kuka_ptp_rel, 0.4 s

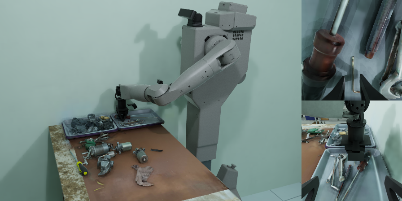R joints 59 13 -8 139 3 -1 16, 280 -242 162, 98 2 -21, 2 -100 0, 89. L joints 58 -2 -90 -66 -34 -18 78, 486 -252 23, 0 0 -100, 1 100 0, 20. Camera 976 1631 868, -33 -88 -34, -94 35 0

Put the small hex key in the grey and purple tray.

L: PTP_REL {A1 1.84, A2 4.10, A3 2.39, A4 -8.50, A5 2.24, A6 1.83, A7 3.56}
L: GRIP(22.3)
